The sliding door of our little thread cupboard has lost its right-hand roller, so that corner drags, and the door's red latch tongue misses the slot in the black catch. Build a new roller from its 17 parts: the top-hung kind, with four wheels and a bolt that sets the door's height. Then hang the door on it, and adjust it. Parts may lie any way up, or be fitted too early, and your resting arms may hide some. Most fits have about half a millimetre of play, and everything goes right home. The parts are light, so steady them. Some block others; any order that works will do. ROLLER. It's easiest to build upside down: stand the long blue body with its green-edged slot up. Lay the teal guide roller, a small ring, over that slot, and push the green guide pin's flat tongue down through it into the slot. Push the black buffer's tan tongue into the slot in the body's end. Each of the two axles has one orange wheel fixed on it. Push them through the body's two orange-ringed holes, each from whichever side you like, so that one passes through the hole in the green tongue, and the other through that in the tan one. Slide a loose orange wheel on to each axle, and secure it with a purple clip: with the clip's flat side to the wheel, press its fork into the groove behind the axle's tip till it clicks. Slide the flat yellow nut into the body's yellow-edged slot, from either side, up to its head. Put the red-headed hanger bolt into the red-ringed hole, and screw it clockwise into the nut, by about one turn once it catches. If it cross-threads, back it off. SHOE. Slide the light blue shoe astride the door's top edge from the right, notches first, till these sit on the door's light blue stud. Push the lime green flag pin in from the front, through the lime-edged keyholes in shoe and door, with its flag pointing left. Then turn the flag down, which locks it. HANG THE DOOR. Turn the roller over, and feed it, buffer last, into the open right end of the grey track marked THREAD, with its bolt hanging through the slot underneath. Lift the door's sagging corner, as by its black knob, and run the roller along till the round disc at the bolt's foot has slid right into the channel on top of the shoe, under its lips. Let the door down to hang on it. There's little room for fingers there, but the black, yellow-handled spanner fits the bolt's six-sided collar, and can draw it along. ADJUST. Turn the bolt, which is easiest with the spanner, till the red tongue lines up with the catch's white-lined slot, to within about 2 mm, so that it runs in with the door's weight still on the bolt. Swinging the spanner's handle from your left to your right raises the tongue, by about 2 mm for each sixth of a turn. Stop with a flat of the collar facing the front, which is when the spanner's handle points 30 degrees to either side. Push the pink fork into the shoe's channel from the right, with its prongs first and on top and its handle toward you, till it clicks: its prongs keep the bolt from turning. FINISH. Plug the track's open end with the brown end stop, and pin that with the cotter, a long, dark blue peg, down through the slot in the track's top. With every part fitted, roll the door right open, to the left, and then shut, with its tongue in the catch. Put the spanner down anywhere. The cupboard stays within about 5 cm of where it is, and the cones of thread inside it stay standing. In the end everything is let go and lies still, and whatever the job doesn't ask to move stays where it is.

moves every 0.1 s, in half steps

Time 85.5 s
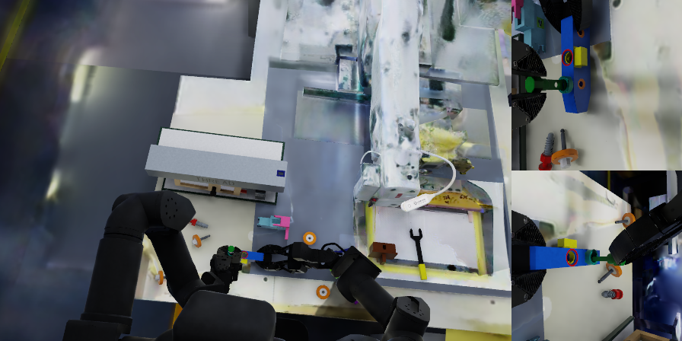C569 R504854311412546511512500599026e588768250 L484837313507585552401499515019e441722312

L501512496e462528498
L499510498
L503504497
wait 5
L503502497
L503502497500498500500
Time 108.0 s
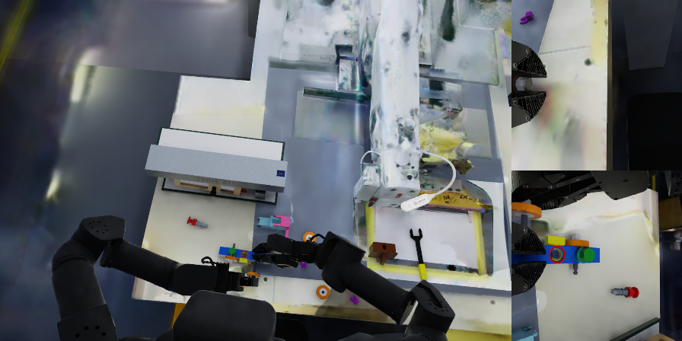C569 R502847312431571511514499599007e598757252 L502856292551586510414549516016e402750296

R508514491 L500498515
R508514491 L501498510
R508514491 L501498510
R508514491 L501498510
R508514491 L501498510
R508514491 L500498506
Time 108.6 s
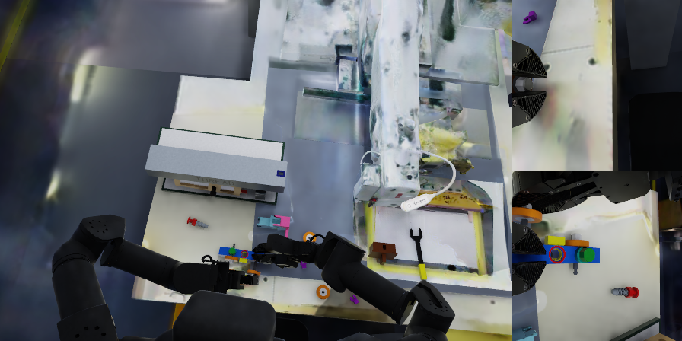C569 R502847312431571511514499599007e598757252 L502856293551586510414549516016e403749296

R508514491
R508514491
R508514491
R508514491
R508514491
R508514491
R508514491
R508514491 L502500508
R508514491 L502500514
R508514491 L504500520
R508514491 L504502515
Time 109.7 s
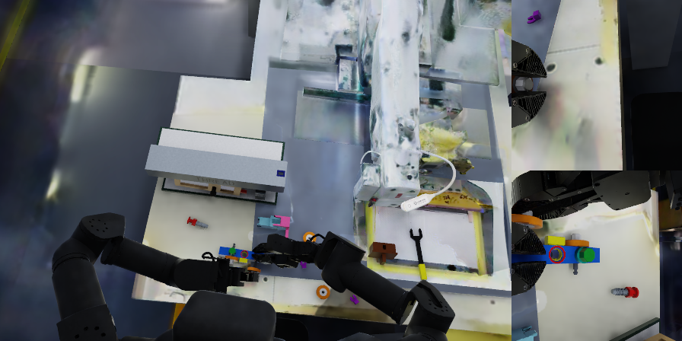C569 R502847313431571511515499599007e598757252 L502856296551585510414549516016e403749297

R508514491 L504502520
R508514491 L504500520
R507514490 L504500520
R507514490 L503500518
R508514491 L502500514
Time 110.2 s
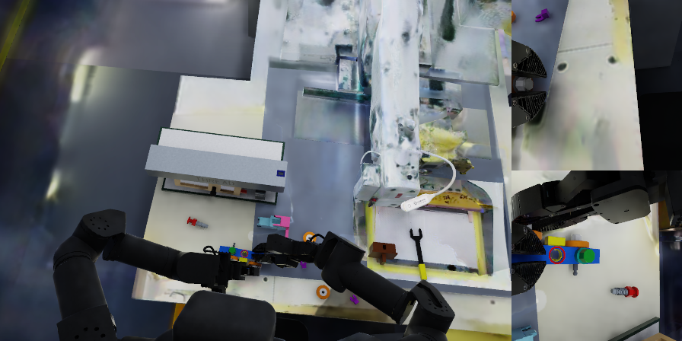C569 R501847313431571511515498599007e598757252 L503856300551585510414549516016e404748298

R507514490 L503500512
R507514490 L504502515
R507514490 L504502513
R509514489 L502500506
R509514489
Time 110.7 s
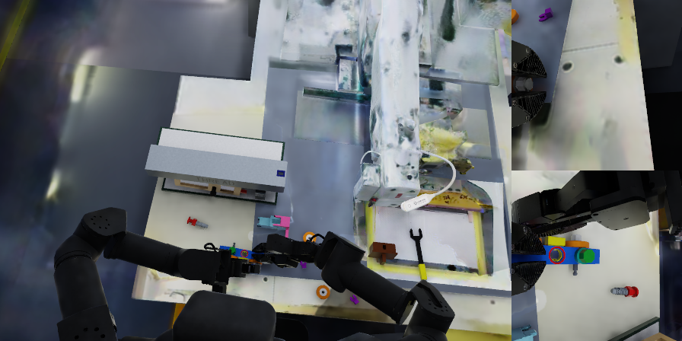C569 R501847313431571512515498599007e598757252 L503856302551586510414549516016e405747298

R507514490 L500500500
R507514490 L499500498
R509514489
R509514489
R509514489
R507514490
R507514490
R509514489
R509514489
R509514489
R507514490
R507514490
R509514489
R509514489
R509514489
R507514490497500497538 L501500498500500500514
R507514490497500497538 L501500498500500500507
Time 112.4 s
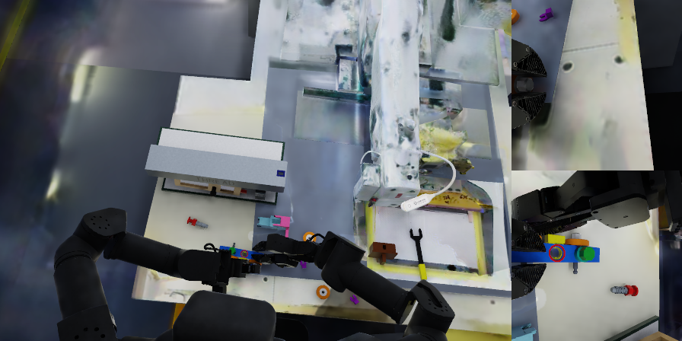C569 R502847313431571512515498599013e598757252 L503856302551585511414549516018e405747298

R509516487495500497530
R507516481495500497514
R504516478495500497505 L497502505
R504516476 L497502505
R504516476494498500500 L497502505
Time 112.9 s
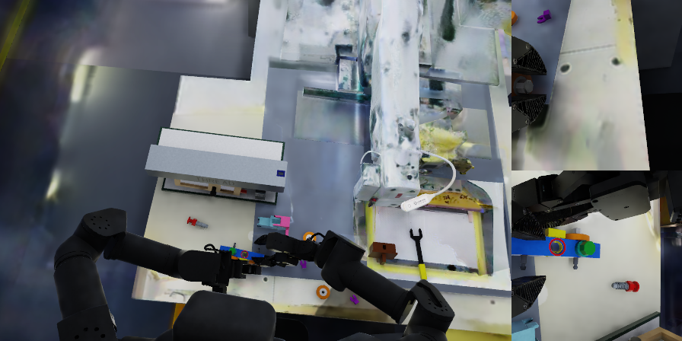C569 R502847315432572514516497599042e598757253 L504856301551585510415549516023e404747298

R503514474494498500500 L497502505
R509486479499496496500 L482474503501498502500
R513456482507492494500 L468448503501496502500
R530464504533480484500 L463428546501472504500
R546488522557468475500 L466422578500450506500
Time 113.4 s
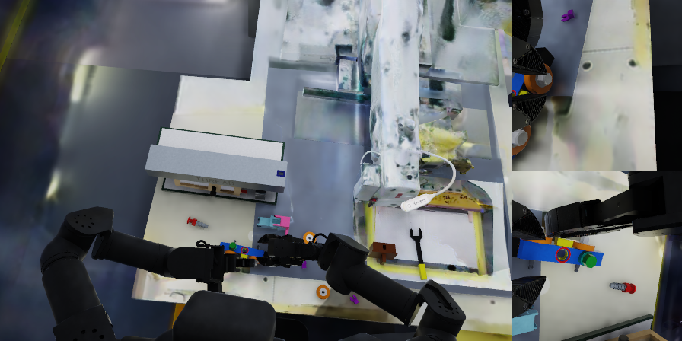C569 R507842315437575519505479598043e602752251 L497846308546587518411546504023e397743297

R549490519563462474500 L461432588493436506500
R545478512563460474500 L449450583488432508500
R534464501564456476500 L430474574482430511500
R526456490562454476500 L421486566478430510500
R518450474559450475500e531462462 L413500552472430510500
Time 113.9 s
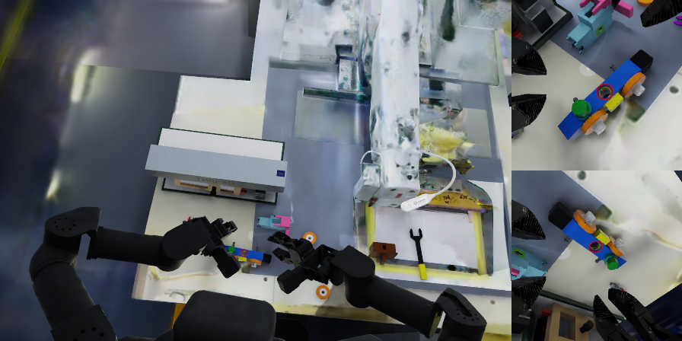C569 R516835318443571540460433562044e610743245 L479837330521594528424533444023e393742295

R512450463559446473500e528462461 L409508547467430509500
R503458445555444476500 L410536534465434508500
R502466435553442474500 L408560528462434507500
R500482442536456481500 L432560511470452502500
R499488459521470488500 L459542508480468502500
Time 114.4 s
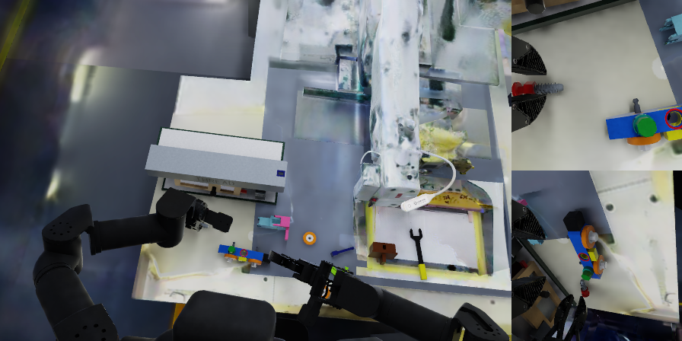C569 R517826306437564544430429504044e615735238 L457847339505600507464508407023e393746293

R501494481510486493500 L486522496489486499500
R502498491 L502508493
L507504490
L505504490
L505504490
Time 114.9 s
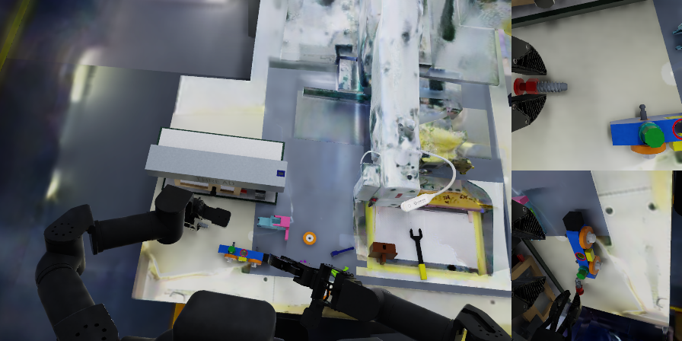C569 R517825305436564543429430499044e615734237 L456848339505600505469506405023e394747293

L505504490
L504502493
L503502495
hold
hold
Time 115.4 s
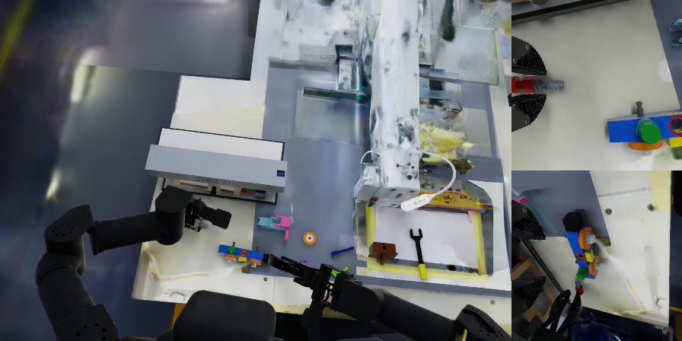C569 R517825305437564543429430499044e615734237 L457849338505600504468506405023e395747293

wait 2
L499512502487500498508
L496524507476500495508
L496524516484498496506
L500520515
L504518501
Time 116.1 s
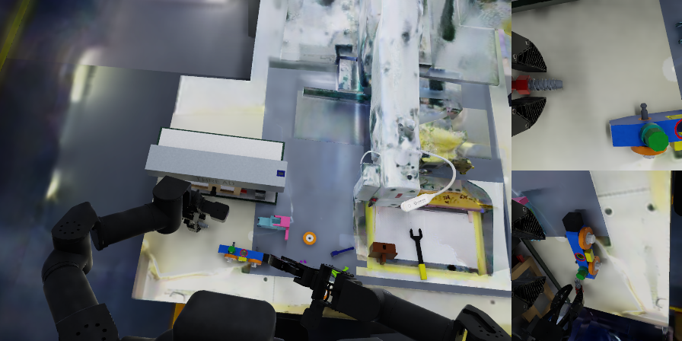C569 R517825305437564543429430499044e615734237 L456854339508599493468496405030e398748294

L504512499
L502510499
L504512499
L504516499
L504516499
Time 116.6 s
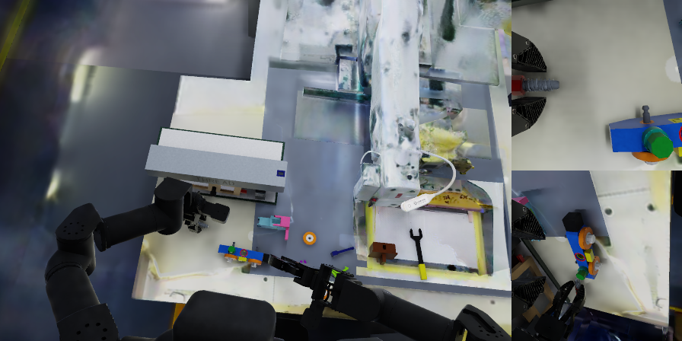C569 R517825305437564543428430499044e615734237 L456857339508599493468496405030e399750294

L503512497
L501506498
hold
hold
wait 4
L500500500500502500470
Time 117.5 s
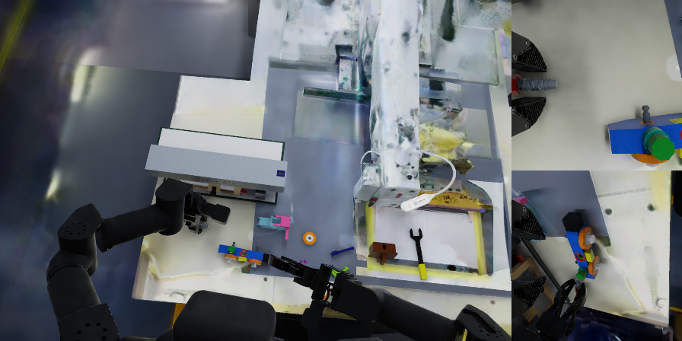C569 R517825304437564543428430499044e615734237 L457858339508599493468496405026e400750294

L500500500500502500470
L499500502500500500478
L499500502500500500485
L499500502500500500485
L498500501500500500485
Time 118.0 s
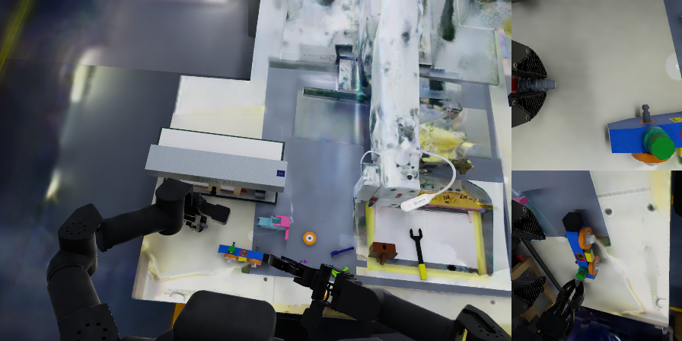C569 R517825304437564543428430499044e615734237 L457859339508599493468496405016e400750294

R485488504508470498500 L501464498502504501490
R467476507516442498500 L505430496504510501490
R465462529522432496500 L523432487515542500490
R465462529520432496500 L534454474525572501490
R465460529520434496500 L540472451525584501490
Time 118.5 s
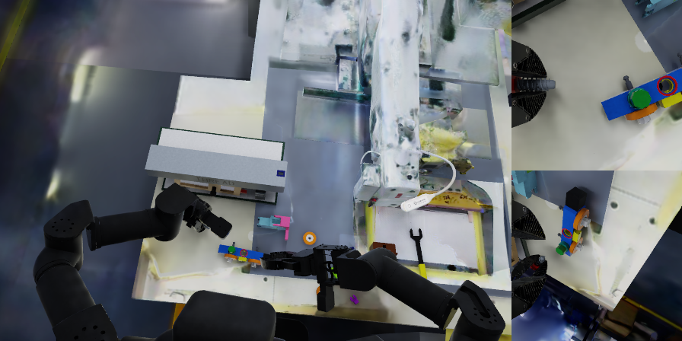C569 R509820304423563513439435455044e612735249 L461847335506600504437507423016e394743295

R463462525522432496500 L539474454526584503490
R469468523516448498500 L538474458526582503490
R477476521510466497500 L540472457526582503490
R491490511506484498500e485508521 L536474458526582503490
R493496504e494510502 L538474460526582503490
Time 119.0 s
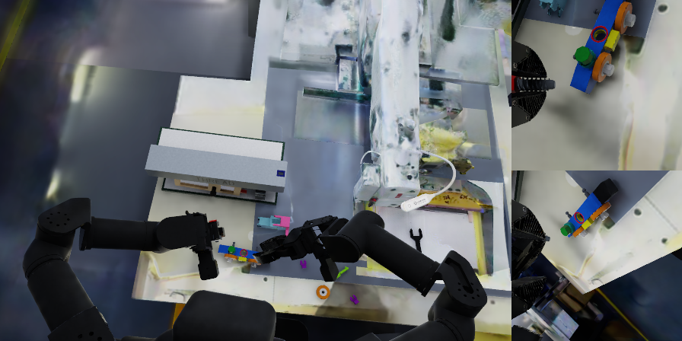C569 R504815307424564493457442431044e606736263 L472840326513597522402516490016e391735297

R498498499 L537474460526582503490
L538472460526582503490
R499496502 L538472458526582503490
R498498501 L540472459526582503490
L540472459526584503490
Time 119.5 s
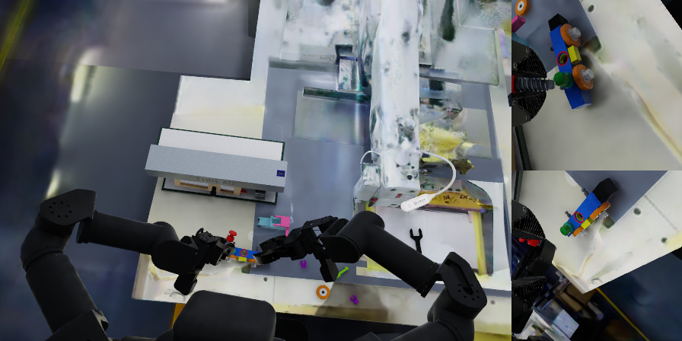C569 R504815307424564493457442431044e606737262 L481834317529591529417509556016e393727301

L540472459526584503490
L537472460528582502490
L538472458528582502490
L528480467520560503490
L519486478513540502490
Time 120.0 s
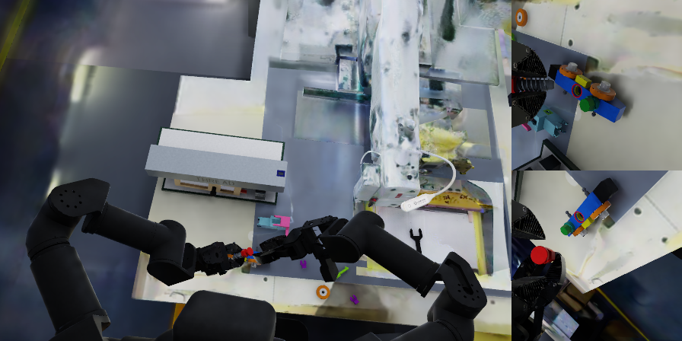C569 R504815307424564493457442431044e606737262 L491827308546586522475488596016e400717306

L507494490507520502490
L500498494502506501490
hold
hold
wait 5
R487508498496506501500
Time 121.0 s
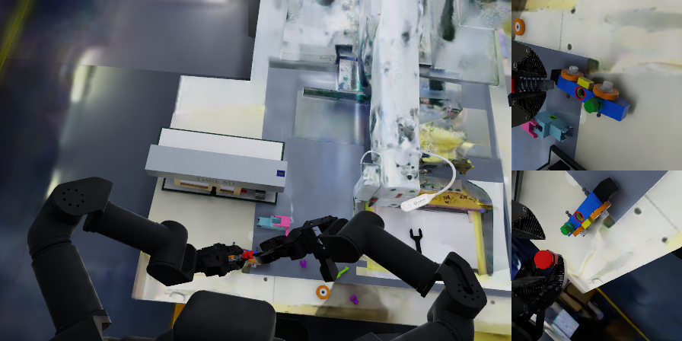C569 R503815307424564494457441432044e606737262 L492827306547586522480486597016e401716307

R478514496494510500500
R482512495496506499500
R487510498
R488512501
R485514500
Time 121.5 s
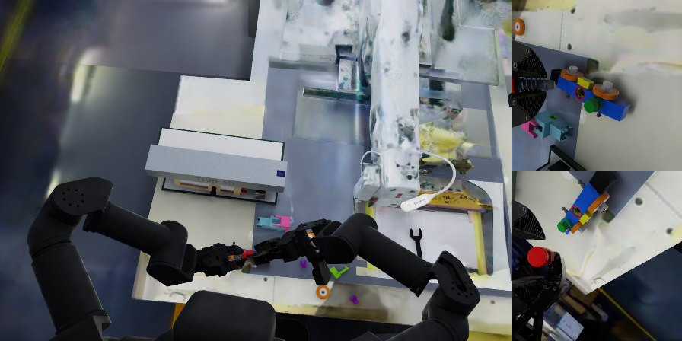C569 R499818306423564495454440434044e604740263 L492827306547586522480486597016e401716307

R492510500
R493510498
R492510500
R489512499
R491512498
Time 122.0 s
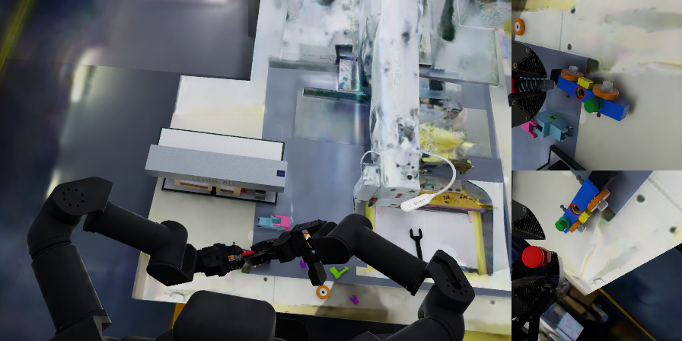C569 R497819306423564494454440434044e602741264 L492827306547586522480486597016e401716307

R496508499
R500504500
R500504500
R500502500
R500502500500502500460
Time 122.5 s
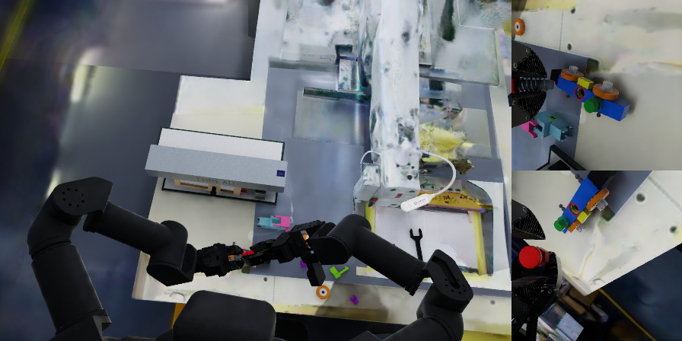C569 R496820306423564495454440435040e602742265 L492827306547586522480486597016e401716307

R502502499500502500460
R502502499500500500465
R501500498500500500476
R499500498500500500476
R500500500500500500476
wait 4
L501500502500500500515
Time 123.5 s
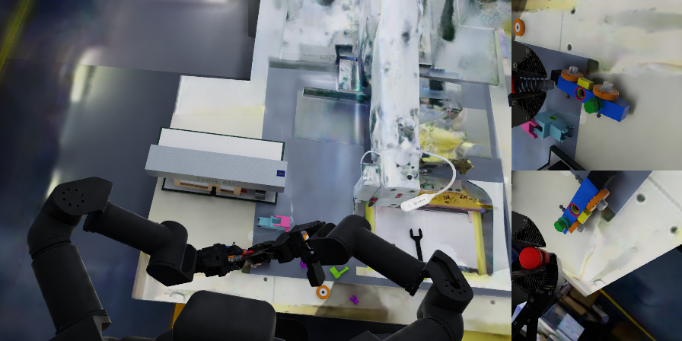C569 R496821306423564495454440435025e602742264 L492827306547586521481486597016e401716307

L501500502500500500515
L501500502500500500513
L501498498498502499506
hold
hold
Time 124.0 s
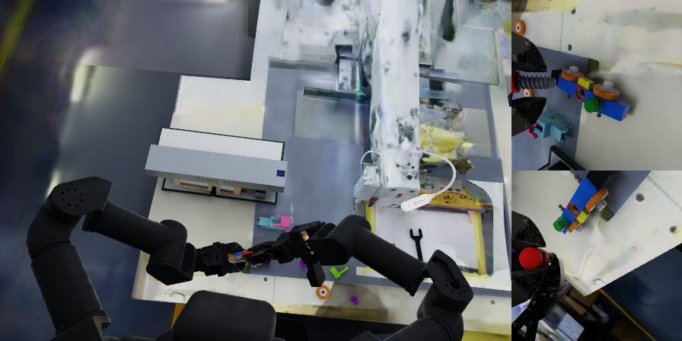C569 R496821306423564495454440435025e602742264 L492827307547586521481487597030e400715306

hold
hold
L485474492
L471448485
R507496502529486492490 L467466493475476499500
R513490502558470485490 L470498502449454498500
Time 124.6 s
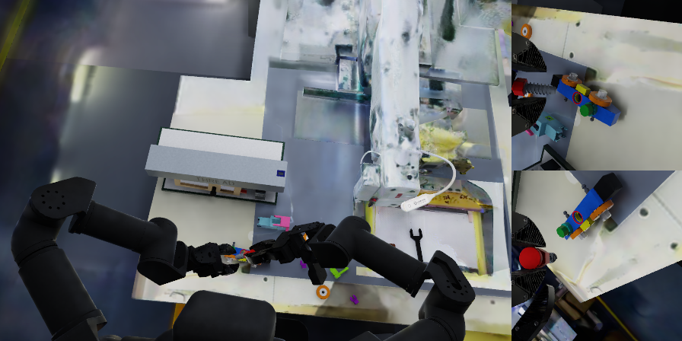C569 R498821307427568500456452424025e603741263 L486821304545588514470500595030e394711304

R509482493556468486490 L476518519441442496500
R505486490545474489490 L479528523438440495500
R505488495541478490490 L481534522438440495500
R507490494540478488490 L479536523437442497500
R506490492540478488490 L479536521437442497500
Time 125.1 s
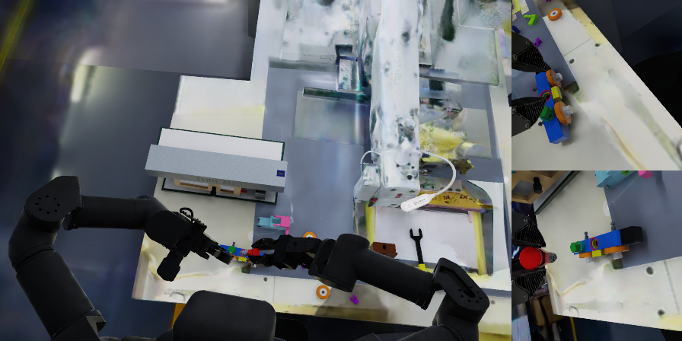C569 R500818308433573513471490405025e608737259 L481828307547588490432544559030e391715302

R506490492541476490490 L481536522437440497500
R508490491541476490490 L481538520437440497500
R507490490541478490490 L478538519437442497500
R505492490540478488490 L475540515437442497500
R505494490540478488490 L475542515435442498500
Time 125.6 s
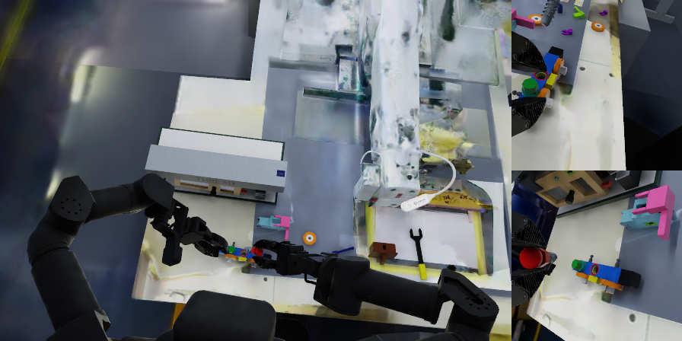C569 R503815309437572530494535406025e611734254 L476836312563571469423559478030e397729302

R506492492541478490490 L475544515435442498500
R507494490538478489490 L475546515435442498500
R507496490533480491490 L470548513435442500500
R504494491527484492490 L470550511435442500500
R504498493521488494490 L471548508433440498500
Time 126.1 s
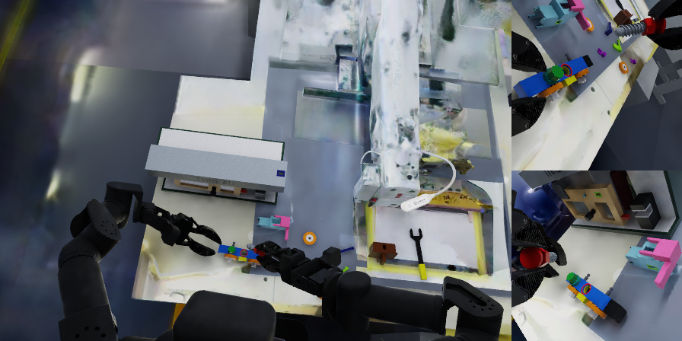C569 R505814308437565542512562422025e613730252 L472844317580553471450531419030e405751295

R503496495519488493490 L473548508428436496500e488588420
R503498497509492495490 L479538506441444496500e484558438
R501500496 L482528501455458496500e482530459
Re495484518 L497508503480482495500
R499502496e495486518 L505500503495496497500
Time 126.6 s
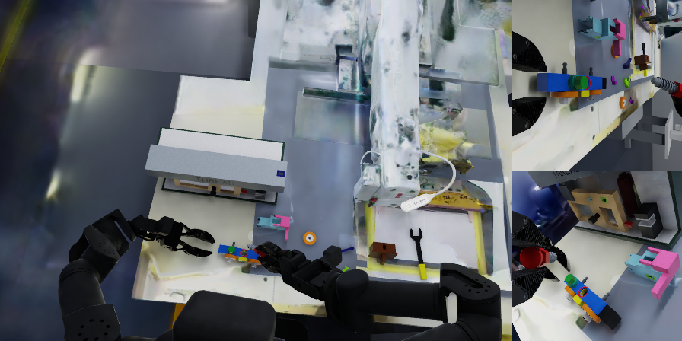C569 R505813308437564543517566427025e612723258 L468851318589542481480499402030e403762285

L505498503
L503498503
L501498504
hold
hold
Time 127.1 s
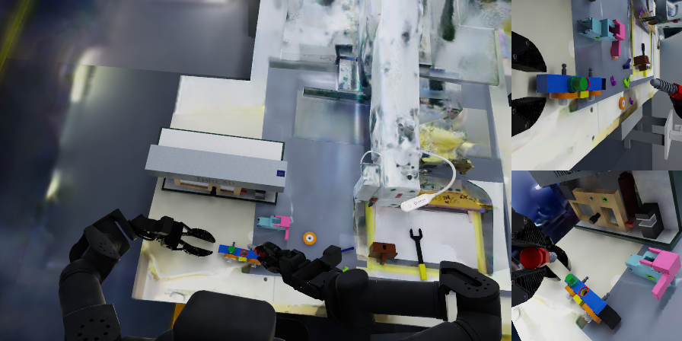C569 R505813308437564543517566427025e612722259 L468851318589542481480499402030e403763285

hold
hold
hold
hold
L514506498502498499510
L526512497502498499510
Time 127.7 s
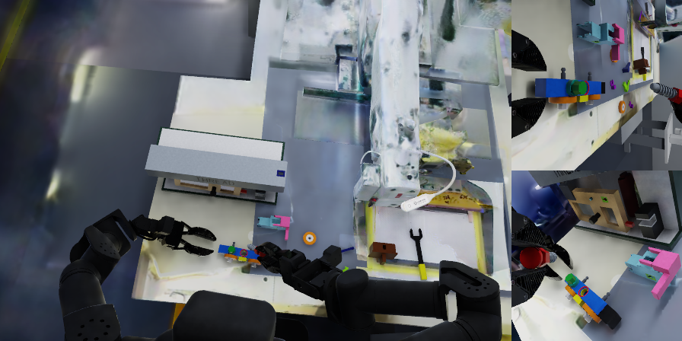C569 R505813308437564543517566427025e612722259 L469851319589542483482500402032e403763285

L524510491500502500507
L516512491
L511512495
L515510494
L507506496
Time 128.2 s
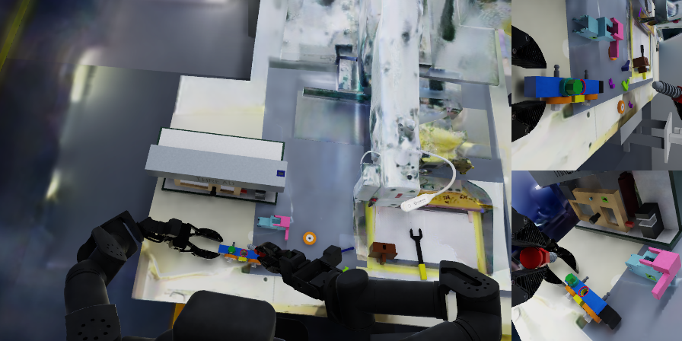C569 R505813308437564543517566427025e612722259 L474853318589541483481500402039e407765284

L507508496
L509510495
L513508494
L510506497
L506504498
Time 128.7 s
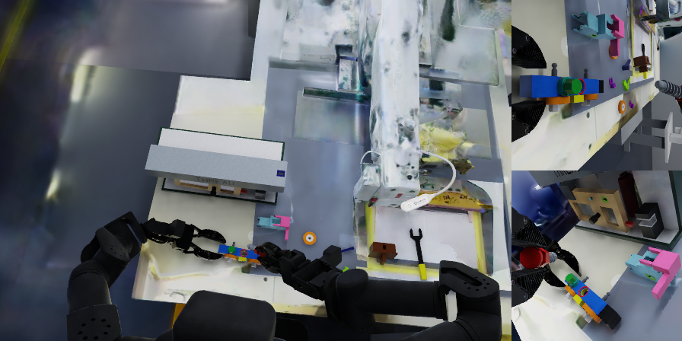C569 R505813308437564543517566427025e612722259 L477854317589542482481500402039e408766284

L501504498
hold
hold
hold
hold
L499500498500500500461
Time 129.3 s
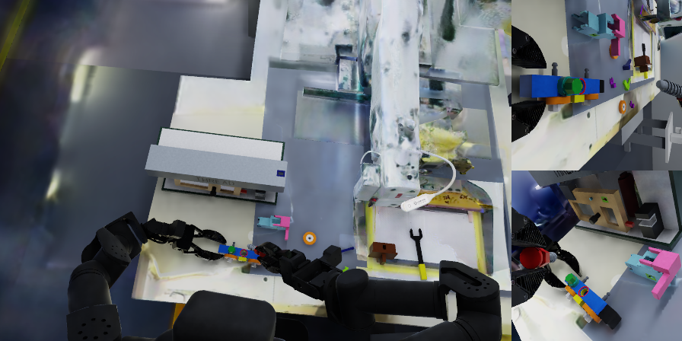C569 R505813308437564543517566427025e612722259 L477854317589542483481500402034e409766284

L499500498500500500461
L500500500500500500470
L498502501500500500475
L498500501500500500475
L500502500500498500475
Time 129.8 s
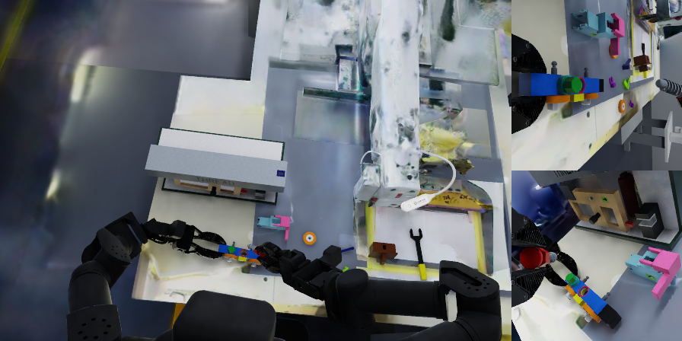C569 R505813308437564543517566427025e612722260 L477854317589542483481500402026e408764285

L501470504504500507490
L499462502505502509490
L495428505507506510490
Re491478526 L500422508516508527490
Re488472532 L504436513517506522490
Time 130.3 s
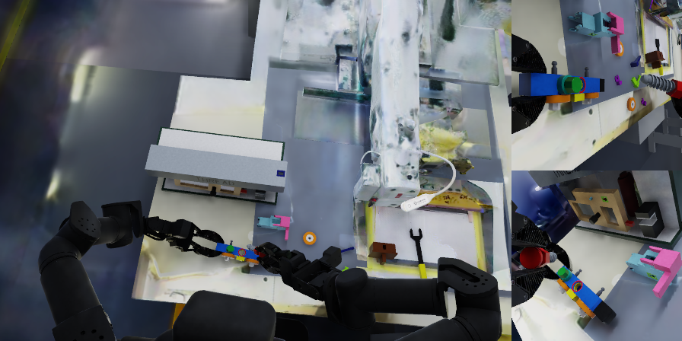C569 R505813308436564543517566426025e611721262 L476844318581556485479504402026e395740297

L507428519523508529490
R491510507507494496490 L496434509526512547490
R482518511512490492490 L504406520531514551490
R475522513516486489490e447478584 L507404523534514553490
R475522515516484489490e439472590 L504412513532516553490
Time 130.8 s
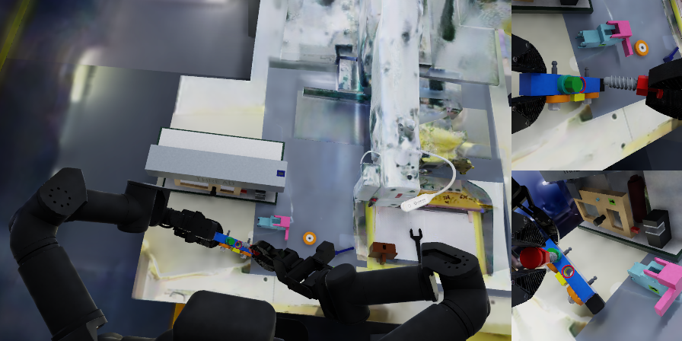C569 R500816310436563543525571434025e605720271 L474828322547588497466515407026e396705304

R484524515509488489490 L505430511526514538490e553404512
R490526517505498495490 L507450509518510526490e541442505
R495514510 L505476503508502512490
R503506503e480480524 L513486501
R507502504e483476521 L504496501
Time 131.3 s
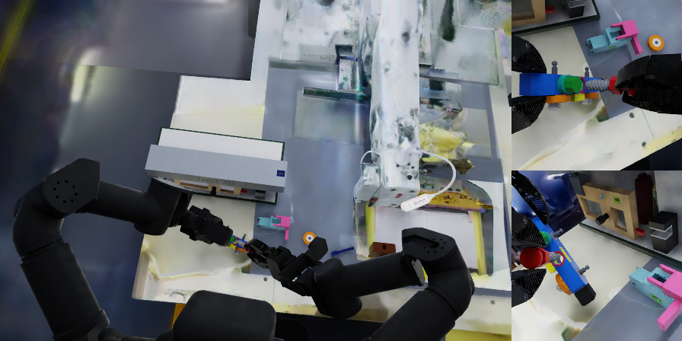C569 R497820312436563543529572437025e598719280 L474821323532595505459518411026e404693306

R507500504 L506498500
R509502504 L506498500
R509502502 L506498500
R506500500 L504498499
R504500501
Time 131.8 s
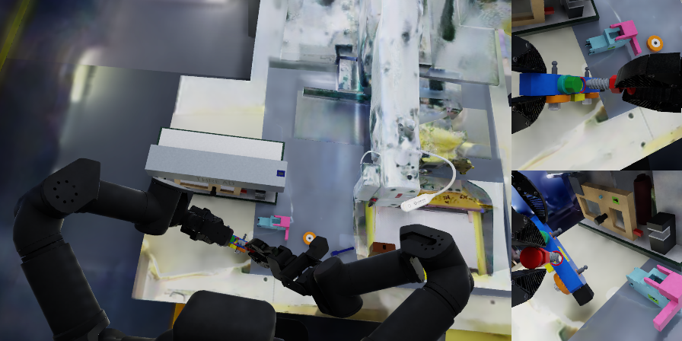C569 R498820312437564544529572437025e597717281 L474820323532595505459519411026e404692306

hold
hold
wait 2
R498502501498498499506
R495504504
R493506506498498501500e476482524
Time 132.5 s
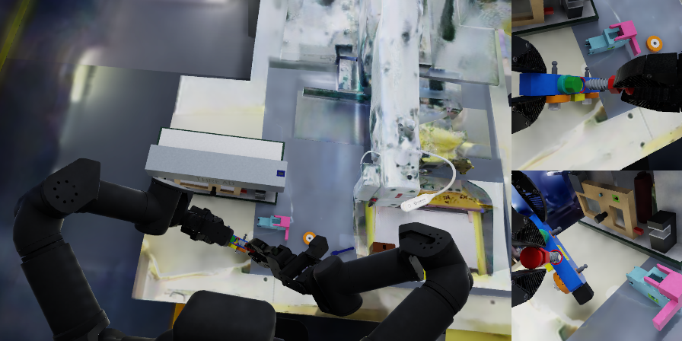C569 R497820312436565542530571437026e596717282 L474820323532595505459519411026e404692306

R493506504e471478529
R493508506
R493510506
R491510507
R490510507e474492520
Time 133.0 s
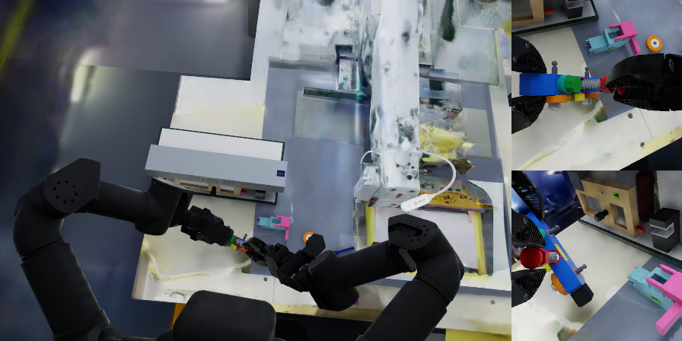C569 R496822314436565542530571436026e591715286 L474820323532595505459519411026e404692306

R491508505e473488522
R493508504
R493510506
R493508504
R495504504
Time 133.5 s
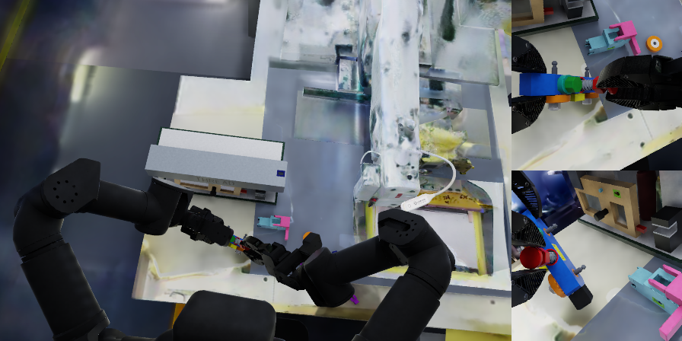C569 R494824315436565542530571437026e587715290 L474820323532595505459519411026e404692306

Re491494507
Re493494506
hold
hold
hold
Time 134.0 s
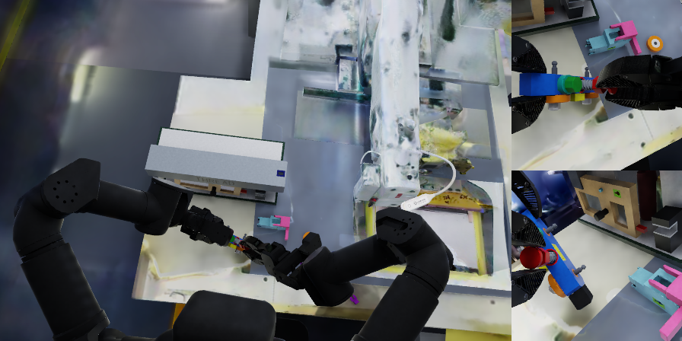C569 R494824315436565542531571437026e586715290 L474820323532595505459519411026e404692306

hold
R500500500470528519500
R500502500442558537500
R499502502432570545500
R499502502432568545500
R498500501434568544500
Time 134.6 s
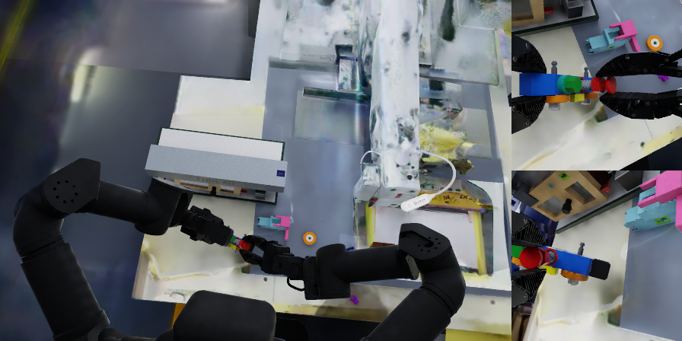C569 R493824315436565541478535409026e596723281 L474820323532595505459518411026e404692306

R498502501434570544500
R498502501434570544500
R500502500434568544500
R499502498434568544500e518544453
R498502499434568544500e516544454
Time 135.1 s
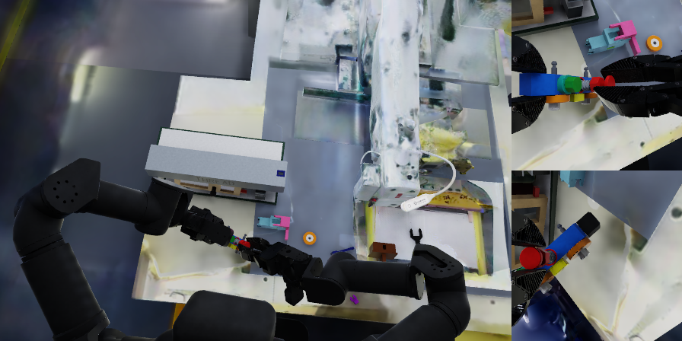C569 R493824315436565541425458449026e602734269 L474820323532595505459518411026e404692306

R498502499434568544500
R497502497434568544500
R497502497434568544500
R497500497434566544500
R497500497434566544500
